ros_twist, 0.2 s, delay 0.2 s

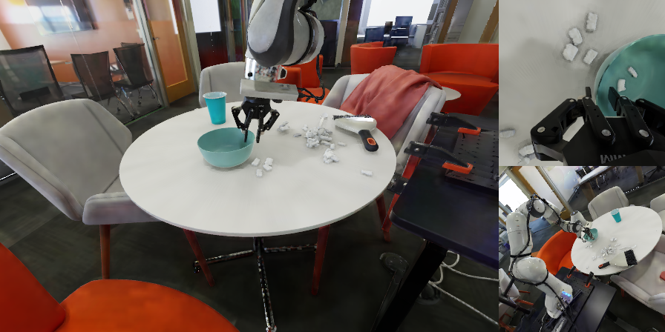R 596 182 61, 11 13 -98, 63 76 17, 33. Camera 175 616 347, 60 -59 -54, -73 -68 -6

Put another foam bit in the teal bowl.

twist: {linear: {x: 0.000, y: 0.000, z: 0.002}, angular: {x: 0.00, y: 0.00, z: 0.00}}
gripper: {position: 0.040}
